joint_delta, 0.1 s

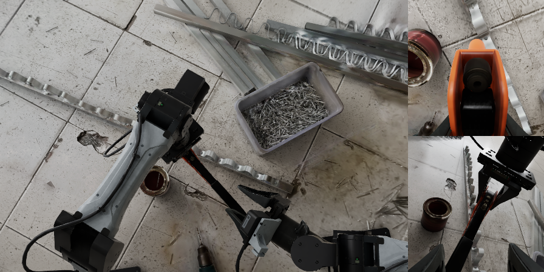R joints 78 48 30 -2 30 -15, 143 -32 232, 66 70 -28, 74 -53 40, 52. L joints -38 114 109 -86 4 -72, 286 68 162, -6 -5 -100, 55 -84 1, 30. Camera 109 42 1049, 21 -3 -98, -15 -99 0

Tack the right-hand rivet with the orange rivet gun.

R522531541378547696499 L508521515499489458470
